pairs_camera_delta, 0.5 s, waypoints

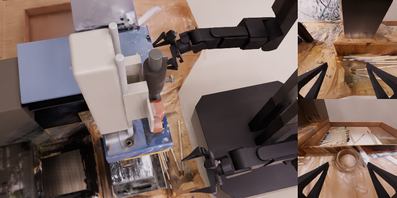R 30 -165 1124, -91 34 24, -22 -88 43, 99. L 130 245 931, -91 34 25, -21 -88 42, 99. Camera 1019, 0 -44 -90

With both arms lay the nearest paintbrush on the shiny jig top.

R: position x=+14 y=+19 z=-11 rotation rx=+6.7 ry=-5.4 rz=-2.5 grip=-7 | L: position x=+2 y=-3 z=+1 rotation rx=-2.4 ry=+7.0 rz=+6.4 grip=-6
